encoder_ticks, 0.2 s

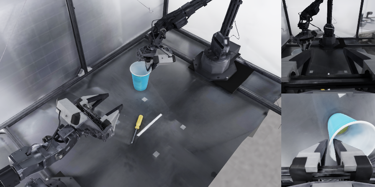R joints -28 -5 32 -1 52 -89, 159 -166 105, 8 15 -99, 47 87 17, 11. L joints 0 -55 68 0 -15 0, 6 175 308, 2 -100 3, -100 -2 2, 57. Camera -390 471 912, 45 -47 -76, -72 -69 0
1734,1990,2417,2034,2641,1041,11,2046,1417,2826,2044,1873,2049,57

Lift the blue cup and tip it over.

1734,1990,2417,2035,2641,1041,0,2046,1417,2826,2044,1873,2049,57
